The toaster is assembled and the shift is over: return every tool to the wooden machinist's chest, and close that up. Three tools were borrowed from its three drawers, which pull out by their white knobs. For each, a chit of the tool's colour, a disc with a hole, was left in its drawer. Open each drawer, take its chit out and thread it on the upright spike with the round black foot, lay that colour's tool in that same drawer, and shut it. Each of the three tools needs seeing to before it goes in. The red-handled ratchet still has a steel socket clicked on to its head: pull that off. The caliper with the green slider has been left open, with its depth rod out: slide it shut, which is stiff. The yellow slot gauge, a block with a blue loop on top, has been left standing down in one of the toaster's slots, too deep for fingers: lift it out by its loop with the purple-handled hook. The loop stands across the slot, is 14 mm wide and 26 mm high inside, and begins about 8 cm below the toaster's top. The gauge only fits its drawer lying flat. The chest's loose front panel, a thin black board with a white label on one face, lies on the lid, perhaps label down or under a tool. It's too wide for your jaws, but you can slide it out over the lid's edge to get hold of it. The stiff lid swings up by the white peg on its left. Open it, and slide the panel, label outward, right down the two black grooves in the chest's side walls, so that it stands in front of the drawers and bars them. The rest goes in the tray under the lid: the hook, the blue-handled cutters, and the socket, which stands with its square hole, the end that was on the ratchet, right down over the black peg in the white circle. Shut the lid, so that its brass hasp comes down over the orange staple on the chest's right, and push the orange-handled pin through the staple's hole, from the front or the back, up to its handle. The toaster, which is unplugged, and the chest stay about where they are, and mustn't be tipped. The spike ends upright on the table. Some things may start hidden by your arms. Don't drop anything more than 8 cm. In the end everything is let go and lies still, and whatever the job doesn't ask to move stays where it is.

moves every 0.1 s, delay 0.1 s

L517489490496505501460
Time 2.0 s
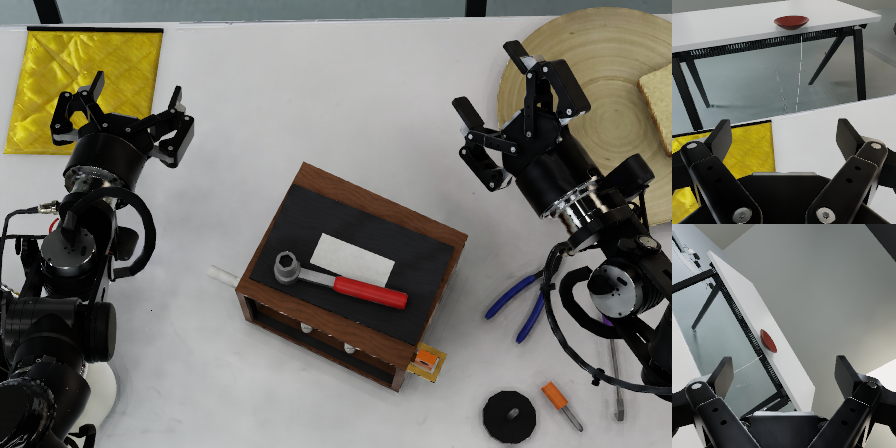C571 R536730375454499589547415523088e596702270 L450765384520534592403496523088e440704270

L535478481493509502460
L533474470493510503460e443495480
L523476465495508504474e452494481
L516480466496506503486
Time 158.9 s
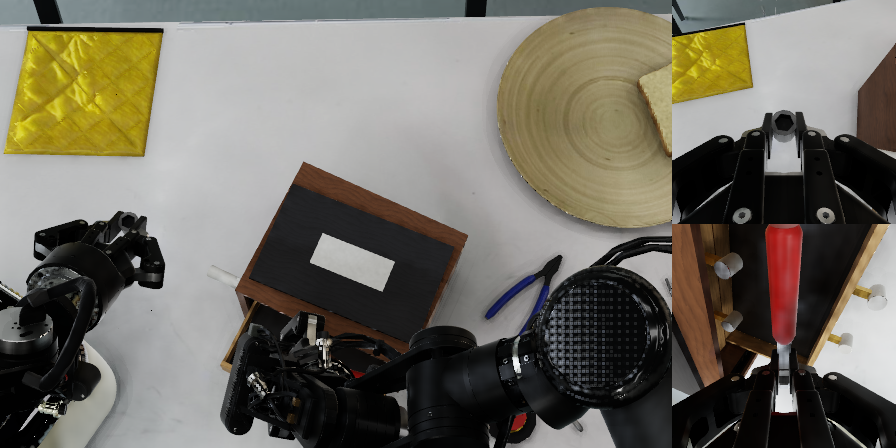C571 R489774306464585538481533407011e555675288 L451755334521571567404503528022e405661263

L497502502
hold
hold
hold
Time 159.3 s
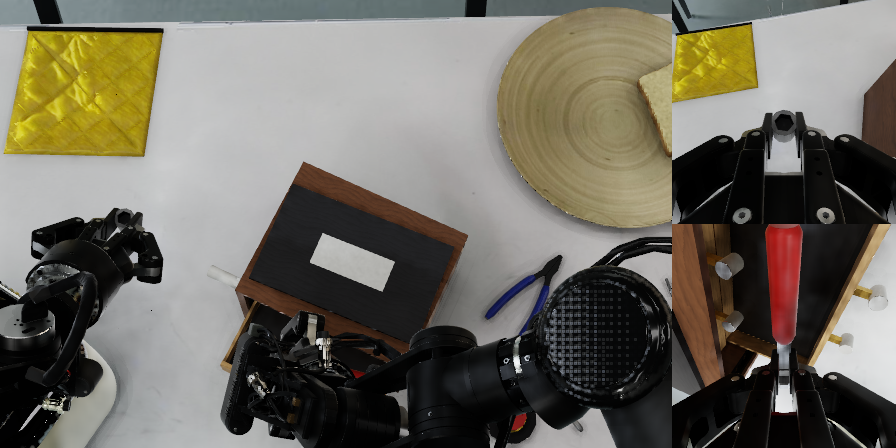C571 R489774306464585538481533408011e555676288 L450755335519571567403502525022e406662264

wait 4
R500507499
R500512499
R500513498
R499510498
R499508498
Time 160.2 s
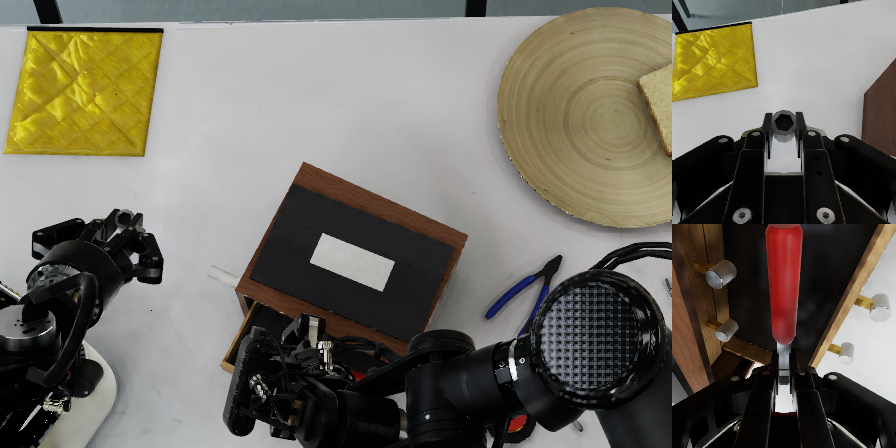C571 R489777306464585538481533408011e554678288 L450755335519571567403502525022e406662264

R500508498
R500508498e504513499
R499509498e504514499
R500507499
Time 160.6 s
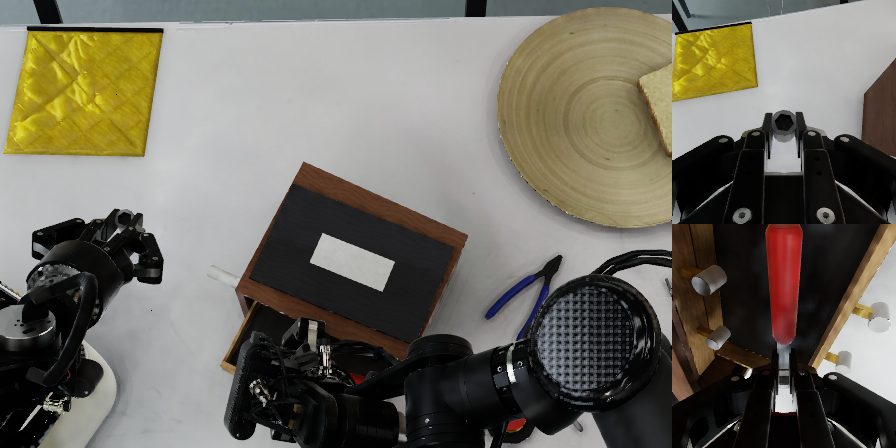C571 R489780306464585538481533408011e554681287 L450755335519571567403502525022e406662264

R500503500
R499502498
R499501498
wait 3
R500500500500500500514
R500500500500500500510
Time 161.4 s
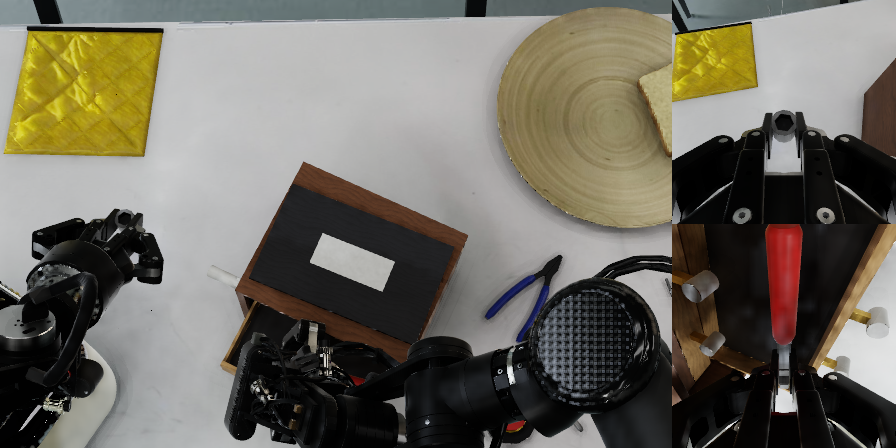C571 R489781306464585538481533408012e555683287 L450755335519571567403502525022e406662264

R500500500500500500508
hold
hold
hold
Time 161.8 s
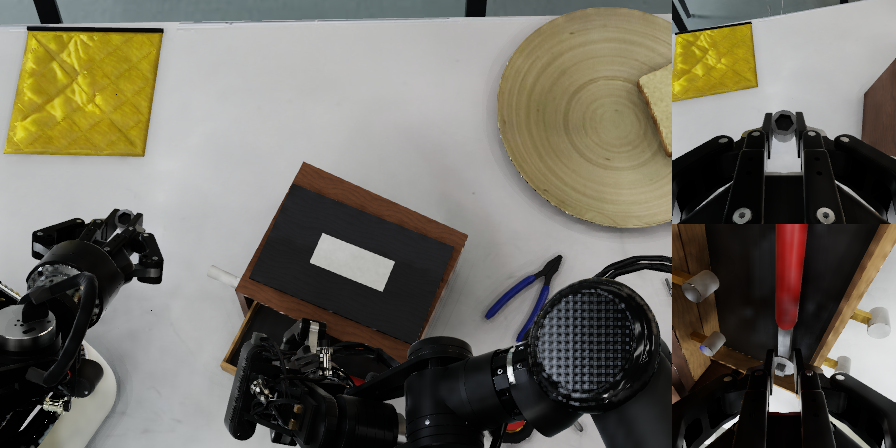C571 R489781306464585538481533408020e555683287 L450755335519571567403502525022e406662264

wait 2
R501490499
R501481498
R501473499
R503471499
R502482501
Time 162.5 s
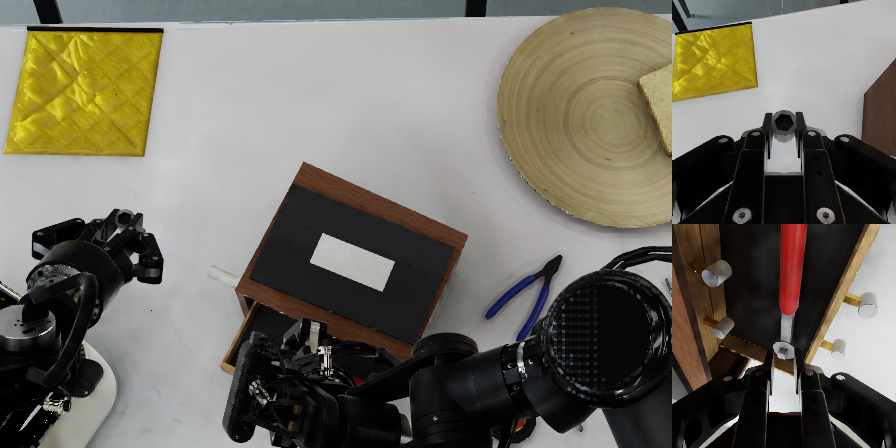C571 R490773303464586537481532407020e556678288 L450755335519571568403502525022e406662264

R501493503
R501499501
hold
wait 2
R507487497495503501527 L508508490496498500490
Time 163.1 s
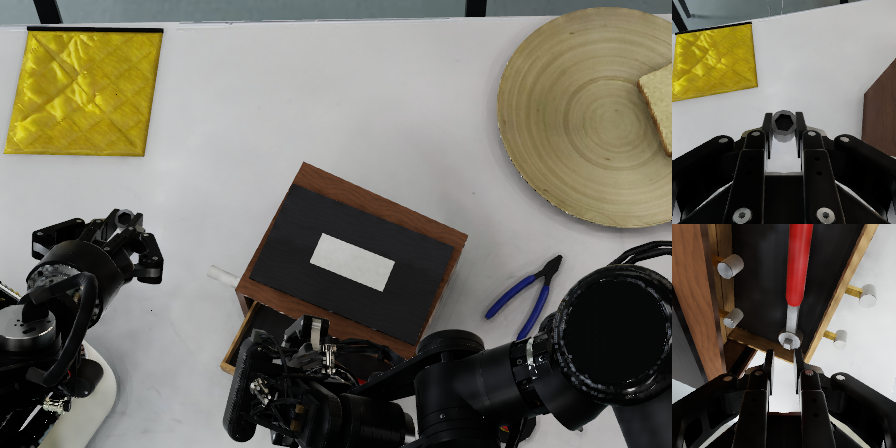C571 R490771304464585538481533407020e558675288 L450755335519571568403502525022e406662264

R514474492490505502527 L516517481492496500490
R515469496491506502517 L521520477491497499490
R522477506493508501500e520471495 L519521479494498499490
R528483514495509501500e521472493 L517523481495497500490e519507515
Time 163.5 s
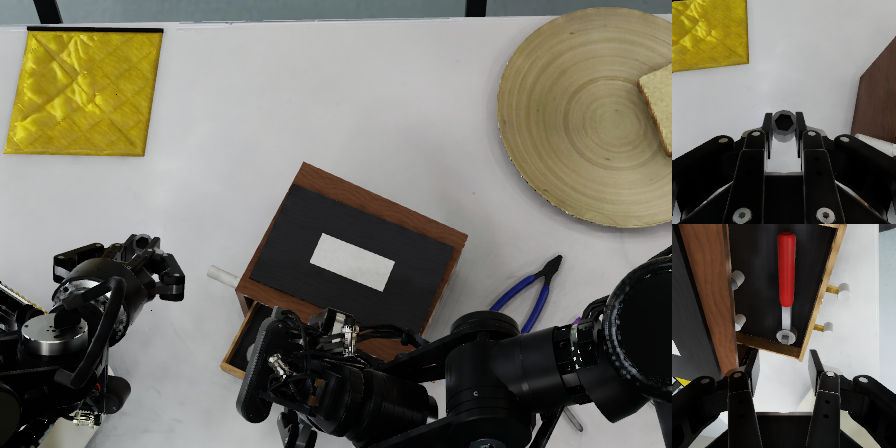C571 R495763300465589528474520406046e565669287 L455761329516577562402505519022e409664267

R532484519496510500500 L518526480495497500490e522507517
R520489513497507500500 L516512491
R521492514498507500500 L511516496501499500490
R527492515496509500500 L507525498502497500490
